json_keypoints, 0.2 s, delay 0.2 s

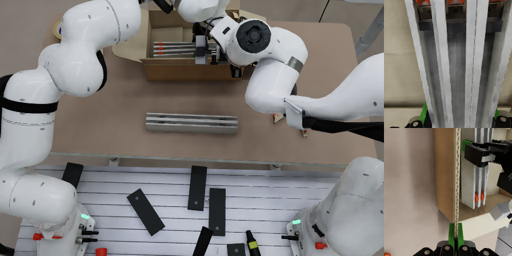R 442 -113 197, 49 3 -87, 87 5 49, 4. L 579 6 50, -4 22 -98, -99 -13 1, 64. Camera -196 -9 1026, 43 1 -90, 4 -100 0
{"right": {"points": [382.5, -115.6, 301.0, 431.1, -113.2, 190.7, 452.1, -111.9, 202.6]}, "left": {"points": [583.8, -19.8, 167.2, 537.6, 0.9, 50.5, 621.3, 12.0, 49.8]}}

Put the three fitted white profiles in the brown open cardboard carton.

{"right": {"points": [381.0, -114.4, 299.2, 416.0, -112.9, 181.1, 464.2, -109.8, 208.5]}, "left": {"points": [583.6, -21.9, 160.8, 556.8, 5.3, 44.9, 601.0, 11.1, 44.6]}}
